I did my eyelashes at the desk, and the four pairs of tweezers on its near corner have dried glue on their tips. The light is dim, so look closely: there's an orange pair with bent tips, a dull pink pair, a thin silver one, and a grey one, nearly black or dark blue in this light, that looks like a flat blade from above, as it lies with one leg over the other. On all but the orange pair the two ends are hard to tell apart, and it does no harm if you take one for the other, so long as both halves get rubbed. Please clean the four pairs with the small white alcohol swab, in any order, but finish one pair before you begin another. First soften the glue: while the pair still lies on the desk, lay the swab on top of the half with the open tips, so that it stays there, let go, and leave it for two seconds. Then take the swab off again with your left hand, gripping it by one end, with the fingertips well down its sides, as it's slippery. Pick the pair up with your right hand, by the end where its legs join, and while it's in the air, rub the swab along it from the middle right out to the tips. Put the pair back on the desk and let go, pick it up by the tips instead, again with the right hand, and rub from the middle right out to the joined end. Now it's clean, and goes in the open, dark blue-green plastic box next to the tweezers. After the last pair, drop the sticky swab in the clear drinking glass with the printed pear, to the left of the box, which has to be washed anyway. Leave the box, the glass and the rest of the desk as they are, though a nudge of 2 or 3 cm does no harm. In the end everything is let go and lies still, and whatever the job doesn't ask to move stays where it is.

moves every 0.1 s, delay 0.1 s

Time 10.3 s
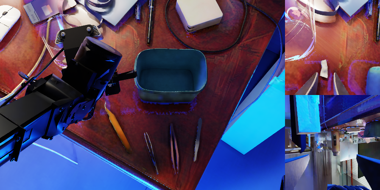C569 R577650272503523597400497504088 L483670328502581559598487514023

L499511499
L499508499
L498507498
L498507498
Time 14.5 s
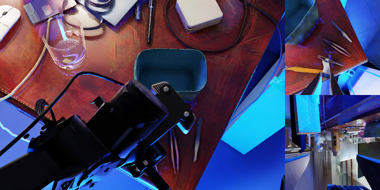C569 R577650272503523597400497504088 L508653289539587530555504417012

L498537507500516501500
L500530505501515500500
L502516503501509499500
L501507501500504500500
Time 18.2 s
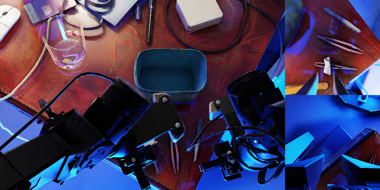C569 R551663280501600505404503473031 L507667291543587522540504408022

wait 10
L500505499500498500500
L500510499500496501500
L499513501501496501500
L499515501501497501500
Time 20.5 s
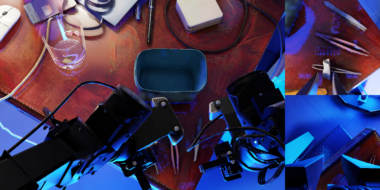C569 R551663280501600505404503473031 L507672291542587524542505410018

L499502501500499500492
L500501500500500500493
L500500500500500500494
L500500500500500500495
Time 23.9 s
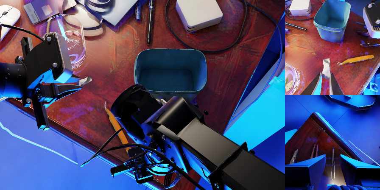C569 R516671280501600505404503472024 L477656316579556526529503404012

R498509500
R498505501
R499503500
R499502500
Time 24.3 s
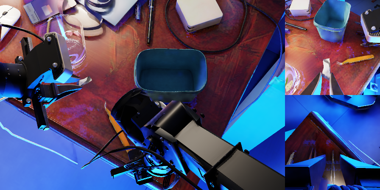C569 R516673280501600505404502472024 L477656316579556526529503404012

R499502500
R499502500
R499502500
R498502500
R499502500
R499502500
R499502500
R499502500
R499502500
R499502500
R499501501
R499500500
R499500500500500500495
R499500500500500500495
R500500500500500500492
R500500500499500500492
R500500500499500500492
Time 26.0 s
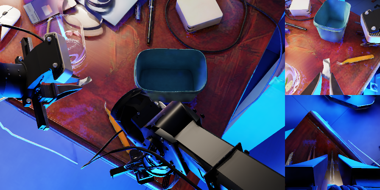C569 R516673280500600505404502472014 L477656316579556526529503404012

R501500500499500500494
R501500499500500500495
R501500499500500500495
R501500500500499499495
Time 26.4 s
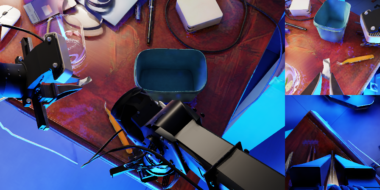C569 R515673280500600505404501472003 L477656316579556526529503404012

hold
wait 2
R501494500500500499506 L507500496
R501487500 L515500492
R505480501498500509500 L531498483
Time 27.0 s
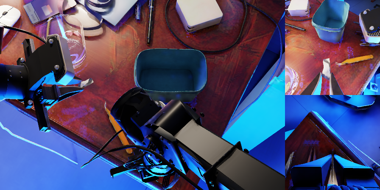C569 R516672280502600504404503472003 L480657313580555524527503404012

R510474502496500518500 L542497479
R519474503491500533500 L554497473
R524477503489499543500 L558497471500497500500
R526476503487498551500 L560496471500496499500
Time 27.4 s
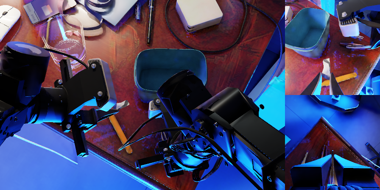C569 R528665280462592492410461479003 L503656299580556522524503403012

R525474504488497554500 L560496472501496499500
R520475500490497550500 L553495476501495499500
R517477498492497543500 L547497479500495500500
R507480499497498529500 L532499489500495501500
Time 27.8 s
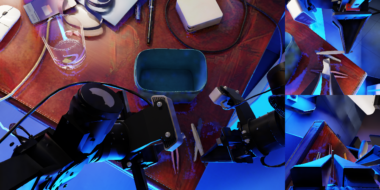C569 R536662280422560482441420487003 L522655287580555522524504403012

R501485500500499517500 L521499496500496500500
R497489501502499509500 L509499503501496500500
R497492503501501506500 L503499505501497500500
R497493503501501504500 L500499506501497500500
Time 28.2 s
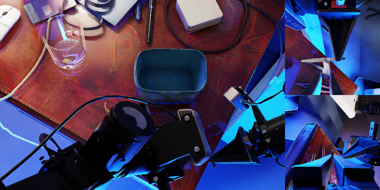C569 R537660280416550480452414486003 L528655285580556523526504403012

R497493503501501504500 L500499506
R497493503500501503500 L500499506
R497494502500502503500 L500499505
R498495502500502503500 L500499504
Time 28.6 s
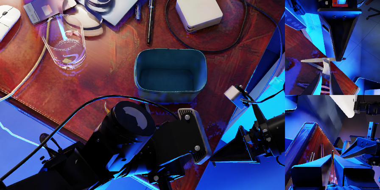C569 R536659280415549480453413487003 L528655285579556525527504404012

R499497501 L500500503
R499498501
hold
hold
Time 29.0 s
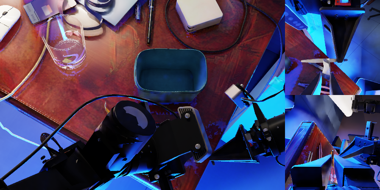C569 R536658280414547481454412487003 L528655286579555526528504404012

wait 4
L503502501
L505504502
L508507502
L510509502
L508507501
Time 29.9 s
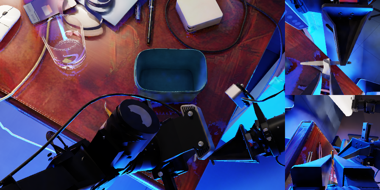C569 R536659281414548481454412487003 L530657288579555526528505404012

R500499499 L504506501
R499498497 L500506503
R499497496 L497506505
R499497496 L495507507
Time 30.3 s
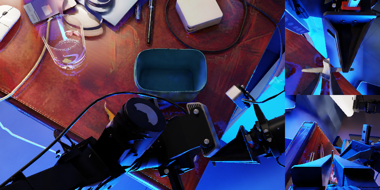C569 R536659280415548481453412487003 L532657289581553526528504404012

R500497496 L493508510499500503500
R500497496 L493509512499499504500
R500497496 L492509513500499504500
R500497496 L492510512500499503500
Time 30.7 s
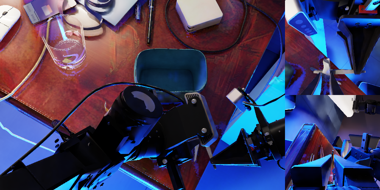C569 R537659279414548481453412488003 L531657293581553525528504404012

R500497496 L493510510499500503500
R500497496 L494509508499500503500
R501497497 L495509505499501503500
R502500497 L493504501
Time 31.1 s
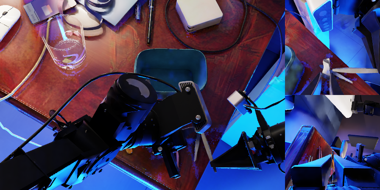C569 R536658277413547482455412488003 L529659298579556527529504405012

R503502497 L490498498
R501503499502499496500 L474497496499504500500
R499504500502499494500 L460496495499506500500
R489511502506499480500 L448500500500508500500
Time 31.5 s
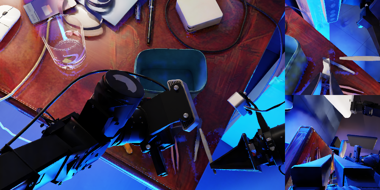C569 R535657277414548482454412486003 L520659299579556525528504404012

R481518503510499468500 L444504501500511500500
R472522509514500456500 L440507501500513500500
R470526512516502449500 L436507499500514500500
R471526514518504448500 L440507498500514500500
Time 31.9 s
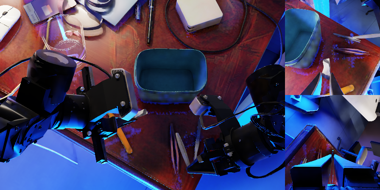C569 R524662276448584486421446472003 L496661303581556517518504402012

R474523516519505450500 L445505497500514500500
R484523515515505461500 L460504495500512499500
R493521512511505471500 L471504492498510499500
R503517512507505483500 L488501492498507498500
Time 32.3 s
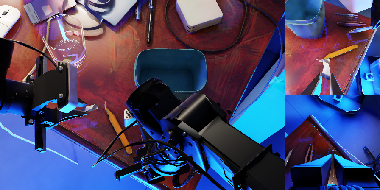C569 R514668278493600500406493466003 L477663305582557508507505400012

R506515511506503491500 L498499492499504497500
R506511510505502496500 L502498492499502497500
R505510510505501497500 L503498493498502498500
R504506510504501497500 L503497494498502498500
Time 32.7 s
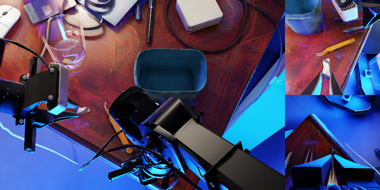C569 R515671279498600501405499468003 L476663305582557507505505400012

R504504509504501497500 L503497494498502498500
R504503509504501497500 L502498496
R504502509504501498500 L501499497
R504502509504501498521
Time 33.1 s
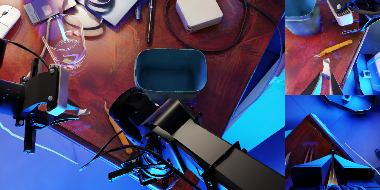C569 R515672279499600501405499468003 L477662303583556505503503400012

R504502509504501498521
R503502507503501498513
R502501504
R501500502
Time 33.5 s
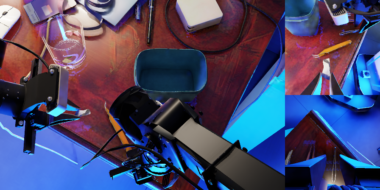C569 R515672280501600504405502468023 L477662303583556504503503400012

hold
hold
R500494501
R500487501
R498484508502501500500
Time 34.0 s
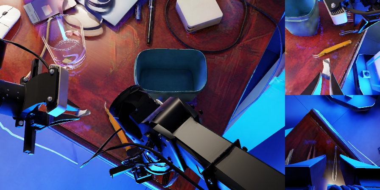C569 R515671281501600505405502469023 L477662303583556504503503400012

R496483515504501501500
R493489525506501502500
R492496530507502502500
R493500526506501501500
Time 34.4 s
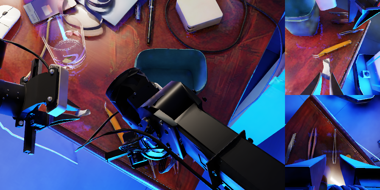C569 R513667290499599512404502472023 L477662303583556504503503400012

R494499520505500501500
R496499511
R499500504
hold
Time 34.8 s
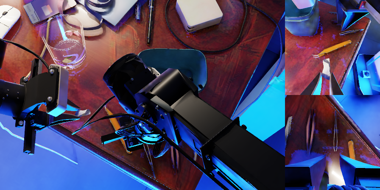C569 R511667295498599516404502473023 L477662303583556504503503400012

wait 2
R498504498
R496509496
R495511495
R496510496
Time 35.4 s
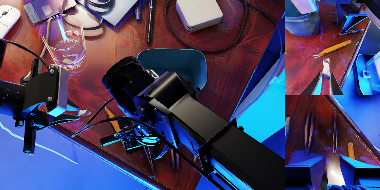C569 R511669294498599516404503471023 L477662303583556504503503400012

R498509499
R499508500
R499507499
R499506499
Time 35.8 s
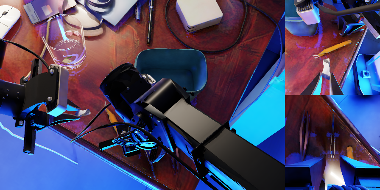C569 R510672294498599516404503471023 L477662303583556504503503400012

R499504500
R499502499
hold
hold
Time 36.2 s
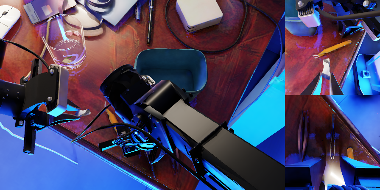C569 R510673294498599516404503471023 L477662303583556504503503400012

R500501499500500500495
R500501499500499500495
R500500499500500500492
R501501500500500500492
R502500500500500500493
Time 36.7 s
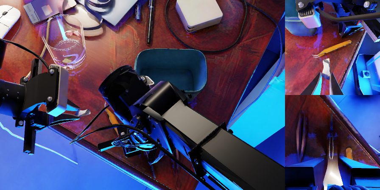C569 R509673294497599517404502471013 L477662303583556504503503400012

R502500500500500499494
R502500500500500499495
R502500500500500499495
R501500500500500500495
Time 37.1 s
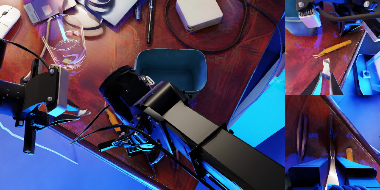C569 R510673294497599517404502471006 L477662303583556504503503400012

R501500500500500500495
R500500499500500500495
R500500499500500500506
R501494500
R500487500
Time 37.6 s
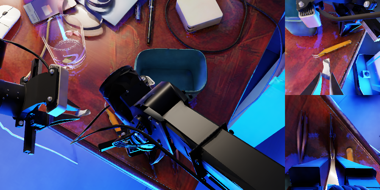C569 R510673294498599517404503471006 L477662303583555504503503400012

R506480502498502508500 L509498499
R510474505498503518500 L518497497
R521475510496506533500 L536494495
R525478513494508543500 L546493494
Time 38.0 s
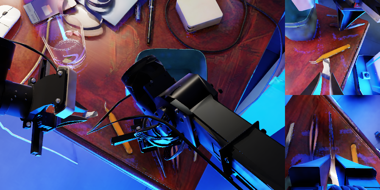C569 R517667294482597513404485478006 L484661301584555503501503400012

R527476515494509551500 L558491493
R527473516495508554500 L563490493501497500500
R522473514496506551500 L564489494501496500500
R519474512498505546500 L562488496501496500500
